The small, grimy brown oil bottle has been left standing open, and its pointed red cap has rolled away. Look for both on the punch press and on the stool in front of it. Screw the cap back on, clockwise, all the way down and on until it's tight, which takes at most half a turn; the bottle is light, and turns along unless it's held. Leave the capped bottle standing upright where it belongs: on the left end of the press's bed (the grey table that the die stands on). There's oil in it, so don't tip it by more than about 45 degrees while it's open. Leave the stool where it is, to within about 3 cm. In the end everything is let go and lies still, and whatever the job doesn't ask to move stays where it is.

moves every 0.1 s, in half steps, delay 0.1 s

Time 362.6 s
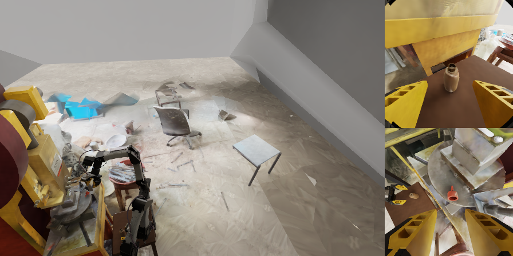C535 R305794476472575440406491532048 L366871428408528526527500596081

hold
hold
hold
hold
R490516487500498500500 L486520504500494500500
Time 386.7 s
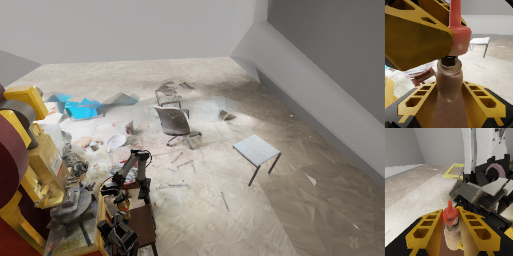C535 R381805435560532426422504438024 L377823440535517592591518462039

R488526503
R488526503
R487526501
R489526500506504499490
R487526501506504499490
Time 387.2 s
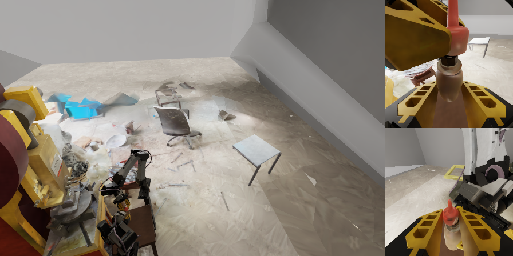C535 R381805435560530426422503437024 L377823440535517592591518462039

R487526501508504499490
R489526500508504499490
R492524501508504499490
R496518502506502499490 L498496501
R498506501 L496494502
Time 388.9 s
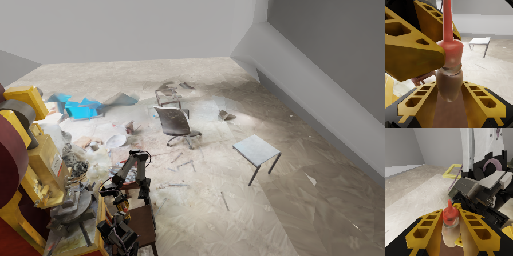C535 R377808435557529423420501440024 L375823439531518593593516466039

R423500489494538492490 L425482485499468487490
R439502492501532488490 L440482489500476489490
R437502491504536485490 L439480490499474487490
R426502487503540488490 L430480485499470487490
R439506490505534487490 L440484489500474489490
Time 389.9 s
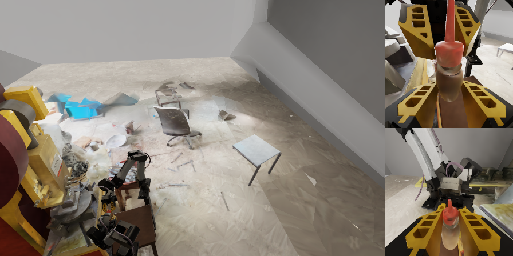C535 R352803429523518404403495476024 L351819432496519598600504504039

R415500477498550486490 L417478476496456491490
R412498476498552486490 L414478475496454491490
R413496473496552486490 L415478472496452491490
R413494471497554488490 L416478470499452492490
R413488467496554491490 L416474465499450494490
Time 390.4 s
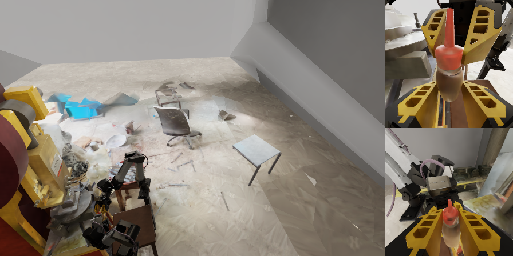C535 R336803425492515401400500508024 L335818426468525591594498534039

R418486469496552495490 L422472467500452496490
R434486475497542497490 L436472474501462497490
R444488477497536499490 L446472478502466499490
R449488479497534499490 L452472480502468499490
R452488480498532501490 L453472479504470498490
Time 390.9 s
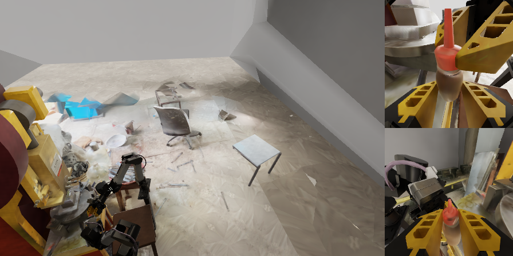C535 R326802421471514405404503529024 L325817422450528582585497553039

R457488482498528501490 L457472482504472500490
R463488486499524503490 L462474484504476500490
R467490486499522503490 L467476486504478500490
R468488488499522503490 L468474488504480500490
R468488488499520503490 L469476485504480500490
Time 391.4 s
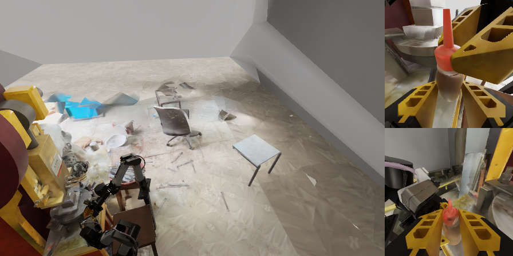C535 R321801418460514409409504541024 L320816419441530575578498563039

R468488488499520503490 L470476487504480500490
R474490490499516503490 L475480489504482500490
R480492494501514502490 L479482492504486500490
R483492497502510504490 L484482494504490500490
R486492498500510504490 L485482496504490500490
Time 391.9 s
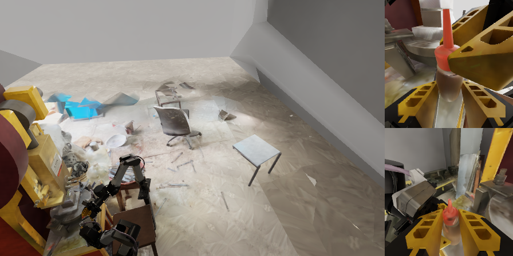C535 R318800417455513412412505546024 L318815417437530571574498567039

R486494498500508504490 L486482498504492500490
R486494498501508502490 L488484497505492502490
R488496497501506502490 L488484497503492501490
R489498496501506502490 L489488496503492501490
R490500498 L491490495503494501490
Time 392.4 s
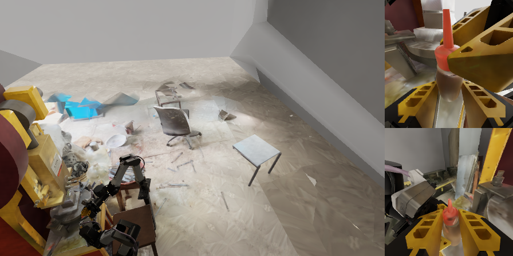C535 R318799416453512413412504548024 L317814417436529571573497568039

R492502497 L494492496
R492500497 L494492496
R492502497 L494494496
R494504496 L497494497
R495504498 L497496497
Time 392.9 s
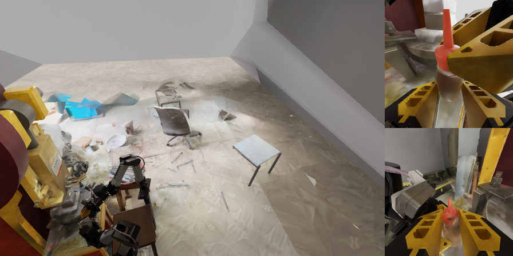C535 R317798416452512413413504549024 L317813417435529571573496569039

R495506498
R495506498
R497506497
R497508497
R497504497503504501490 L499502498499496503490
R497502497503508501490 L499506498499494503490
R497504497504514500490 L501508497498488501490
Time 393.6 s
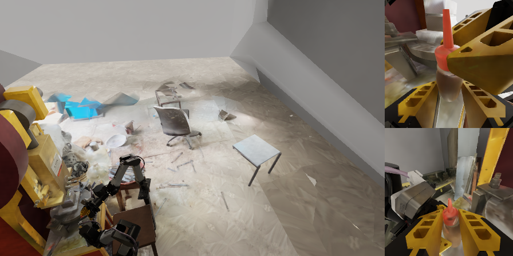C535 R317797416451511413413504549024 L316813417434528570572496569039

R497508499504518500490 L504512498497484499490
R500508500504514500490 L505514496497486497490
R502512499504508498490 L506518495498492496490
R504516498505506496490 L509522496498494496490
R504518498505504496490 L509524496498496495490
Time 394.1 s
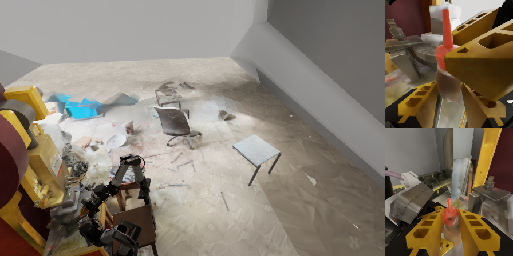C535 R316796417446510417416502555024 L315811417430527566568497573039

R504516498505504496490 L508524494497496497490
R504516498503504497490 L506522495497496497490
R502516499503504497490 L506522495496498495490
R500518500505506496490 L505520496494498496490
R498518501505506496490 L504520498494498496490
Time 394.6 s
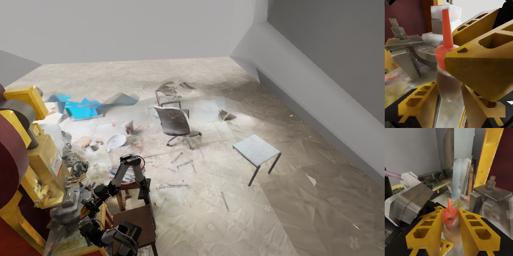C535 R317796416446510416416502554024 L316811417429526565567496574039

R498514501503506497490 L502518499
R496512502503506497490 L501514497
R498510501501506497490 L501512497
R498510501501506497490 L501510497
R496506502 L499508498
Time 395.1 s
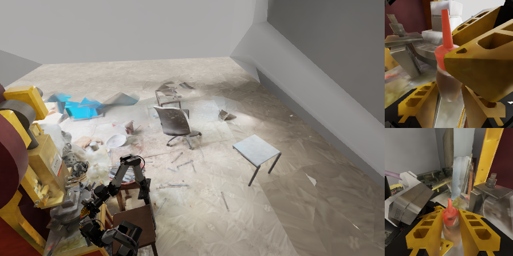C535 R317797416446512417416503555024 L316813417429528564566496575039

R496504502 L500504500
hold
hold
hold
hold
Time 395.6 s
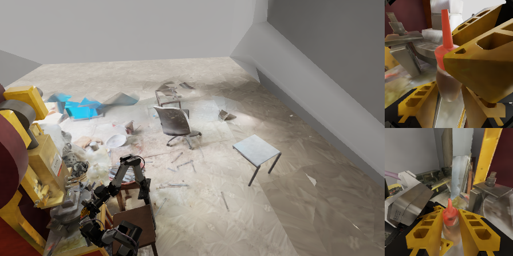C535 R317798416445513418417503556024 L316813417429528564566497575039

R498500501500496500514 L501502502500506500490
R498500501500490500500 L501504502500512500490
R502498499500484500500 L502504504500516500490
R512494492500476500493 L502500505501522502490
R521486497499476503493 L499492498502520504490
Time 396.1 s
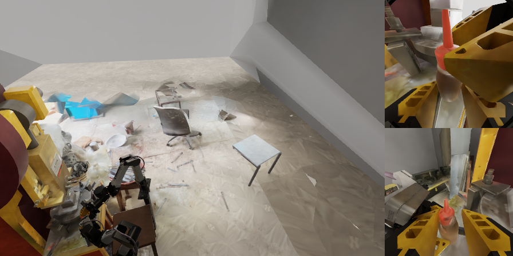C535 R315800417444515418418503557035 L316815416430530565567497574039

R521476508495478504500 L494488492503516503490
R508466538496490502500 L487482486506512504490
R498454564499498498500 L483482481505510502490
R489430577497502499507 L485482487505508502490
R485410575493504499507 L488490492504508500490
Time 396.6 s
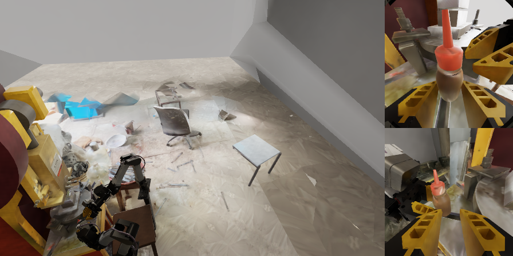C535 R315807424445527421419505558031 L313815411429529564566499575039

R479410571493506499500 L490496493504508498490
R461412583496514500500 L489494494504508498490
R446410594496522500500 L488490497505508498490
R432408603497530503500 L489490500505508498490
R427410610500536504500 L492494501507508497490
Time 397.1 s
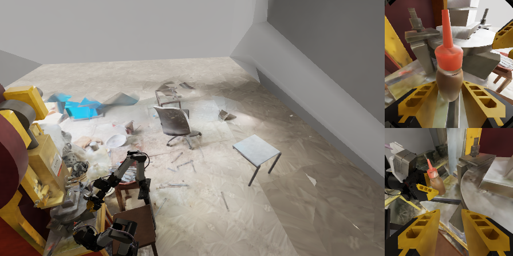C535 R317806436450541424420513559036 L309815407426530561563500577039

R421412617502540505500 L492496501507508497490
R426416595499536513500 L495496502507508497490
R426422595502536514500 L493492503507508497490
R469422569501516506500 L493492503507508497490
R484414566499508503500 L489494500509508496490
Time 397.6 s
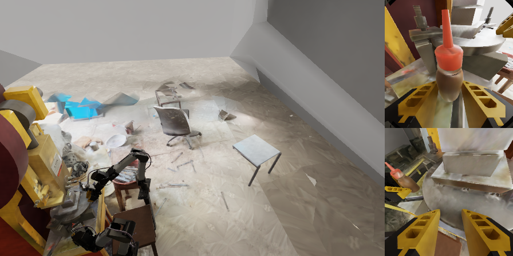C535 R306804457438553443439512578036 L307816405425531559562499579039

R484410571499508503500 L489496500509508496490
R487406565497506503500 L489496500509506496490
R488400562496506506500 L490496502509506496490
R488394556493504510500 L489496500512506497490
R488392556495504509513 L487498495510502498490
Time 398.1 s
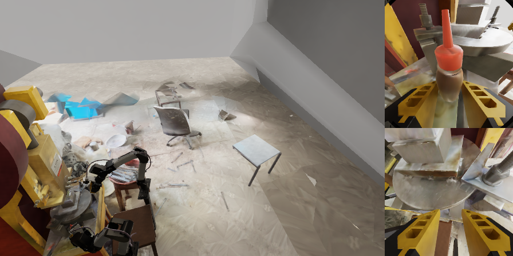C535 R303804476439569461455510589037 L305816403424531557560499580039

R490394557495504509513 L487500491510502498490
R487398554495504509507 L489502490507500497490
R486406557497506508517 L487504486507498497490
R488412556501506506516 L488504483506496499490
R488412556501506506508 L487506482504494500490
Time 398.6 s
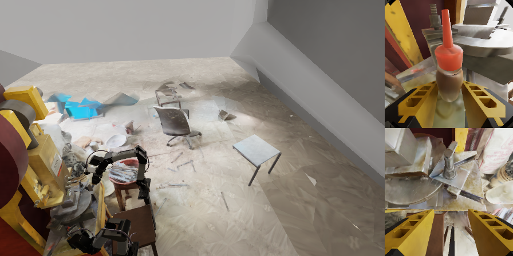C535 R303797494442578476469506595062 L302816400421529554556500583039

R486410552500506509500 L493510484505496498490
R487414545499504512500 L496516486505496496490
R490422526496500515500 L500516491506500495490
R490428511494496516500 L505530498506502493490
R491432504492494517500 L510542502507504490490
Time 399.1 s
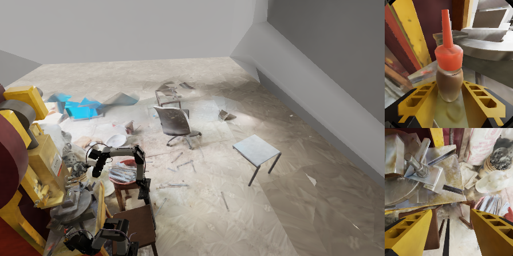C535 R302792508446584490481499598066 L298815396416524548550504586039

R491434495490492518500 L513554505508506488490
R492436486489490518500 L516558506507508486490
R493438479487488519500 L515552509508508488490
R493440479487488519500 L517546508508508488490
R495442478487488519500 L516544506508508488490
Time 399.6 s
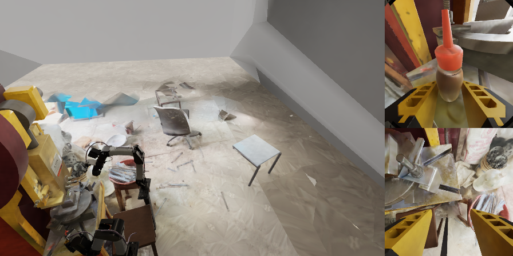C535 R302791510447584493483498598066 L298820396415524547550504587039

R495442478487488519500 L517542508508508488490
R496448477486490517500 L517540508508508488490
R501460478486490513500 L517538508508508488490
R502470479489492509500 L517532508508508488490
R502480484493494508500 L517528508508508488490
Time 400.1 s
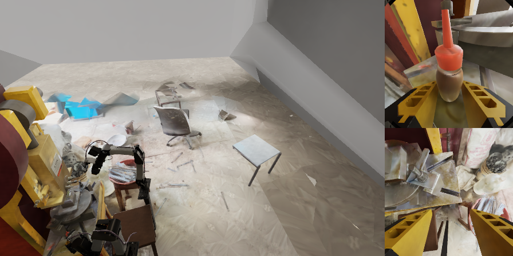C535 R301786509442581489480499598066 L298823396415525547550504587039

R500490489495496504500 L517524508507508490490
R499498494 L517524508507508490490
L517524508508508488490
L511520506507508490490
L510510507506508493490
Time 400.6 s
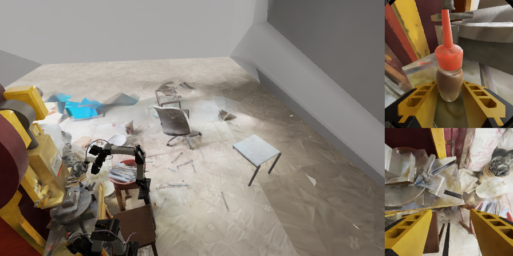C535 R301784508440579485478502598066 L299825396416526548550502587039

L508510507504506494490
L506510508503504497490
L505508506
R501504502 L505510506
R501504502 L505508506
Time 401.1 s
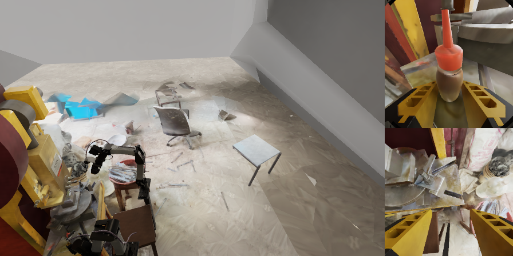C535 R301784508440579485478502598066 L299825396417526549551500586039

R501504502 L505508506
R501504502 L506508504
R501504502 L505508502
R501504502 L503508503
R501504502 L505508502
R501504502 L505508502
L505508502
L505508502
L505508502
L505508502
L505508502
L503508503
L505508502
L505504502500502496514
L503498503500502496512
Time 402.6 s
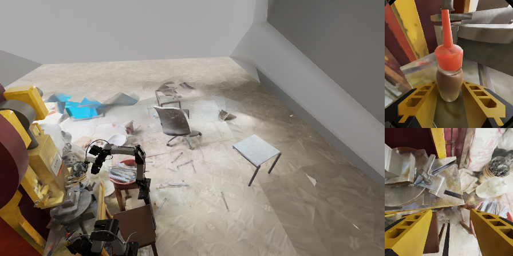C535 R301784508440579485478502598066 L300825396417526550551500586040

L503494501500500500526
L489470496497498512518
L489472494496496511509
L486472493496494511500
L485470491497494512500
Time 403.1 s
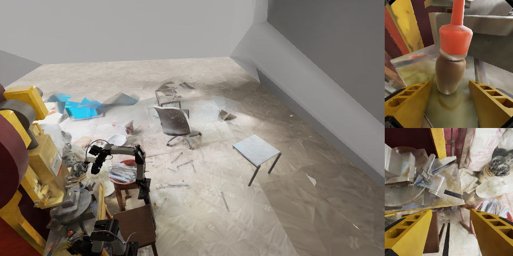C535 R301784508441579485478502598066 L302829397420530553554495584067

L485470491497494512500
L496468486496494511500
L506464480496494511500
L526460471498496510500
L537466466497498508500
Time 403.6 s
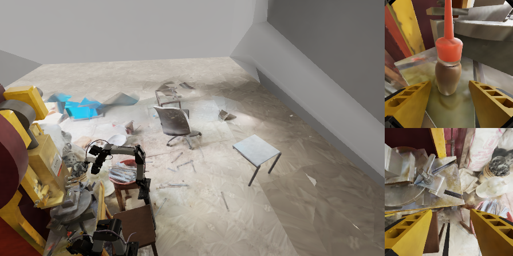C535 R301784508441579485478502598066 L303826396419529551552496585067

L532470474497500508500
L534464478497504508500
L541460475496504506500
L539456476495504509500
L529454482495506513500
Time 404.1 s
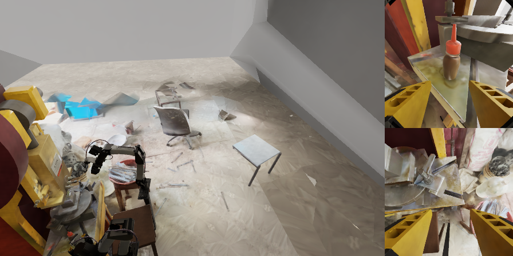C535 R301784508441579485478502598066 L311821390418530549550494586067

L516472493496506511500
L507484497497504508500
L504492498496504506500
L503494497
L501494497
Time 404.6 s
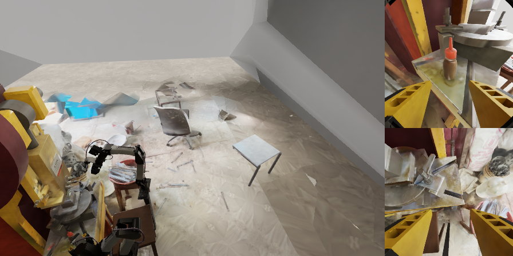C535 R301784508441579485478502598066 L314817389418528551552496586067

L501494497
L501496497
L501496497
hold
hold
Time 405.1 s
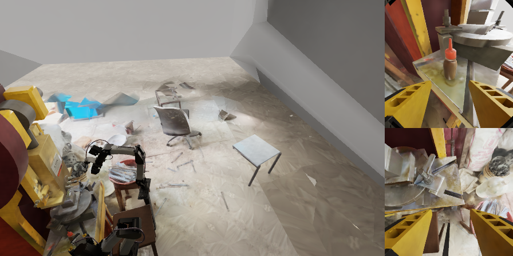C535 R301784508441579485478502598066 L314817388418527551552498585067

hold
hold
hold
hold
hold
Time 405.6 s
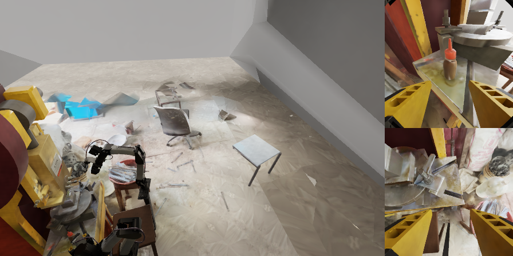C535 R301784508441579485478502598066 L314817388418527551552498585067

hold
hold
hold
hold
hold
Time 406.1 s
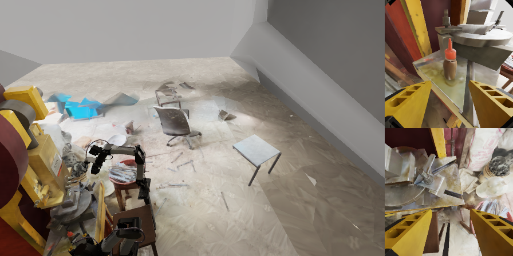C535 R301784508441579485478502598066 L314817388418527551552498585067

hold
hold
hold
hold
hold
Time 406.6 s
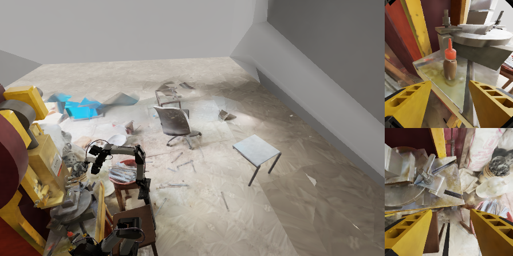C535 R301784508441579485478502598066 L314817388418527551552498585067

done
